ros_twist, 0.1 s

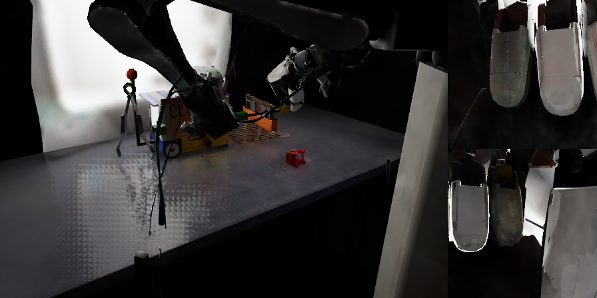R 431 -220 109, 15 10 -98, -98 17 -13, 14, tips 41 90 66, 42 50 71, 27 74 5, 41 73 -7, 56 69 -19. L 440 74 146, 28 -75 -60, 71 -26 66, 41, tips 33 -106 75, 36 -41 78, 19 -74 13, 33 -75 -2, 47 -74 -14. Camera -288 583 412, 73 -56 -38, -61 -79 0

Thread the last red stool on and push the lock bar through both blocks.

right_twist: {linear: {x: 0.000, y: 0.000, z: 0.000}, angular: {x: 0.00, y: 0.00, z: 0.00}}
right_gripper: {position: 0.000}
right_thumb: {thumb_x: 0.000, thumb_y: 0.000, thumb_z: 0.000}
right_index: {index_x: 0.000, index_y: 0.000, index_z: 0.000}
right_middle: {middle_x: 0.000, middle_y: 0.000, middle_z: 0.000}
right_ring: {ring_x: 0.000, ring_y: 0.000, ring_z: 0.000}
right_little: {little_x: 0.000, little_y: 0.000, little_z: 0.000}
left_twist: {linear: {x: -0.069, y: -0.052, z: -0.016}, angular: {x: 0.53, y: -0.30, z: -0.17}}
left_gripper: {position: 0.048}
left_thumb: {thumb_x: 0.000, thumb_y: 0.000, thumb_z: 0.000}
left_index: {index_x: 0.000, index_y: 0.000, index_z: 0.000}
left_middle: {middle_x: 0.000, middle_y: 0.000, middle_z: 0.000}
left_ring: {ring_x: 0.000, ring_y: 0.000, ring_z: 0.000}
left_little: {little_x: 0.000, little_y: 0.000, little_z: 0.000}
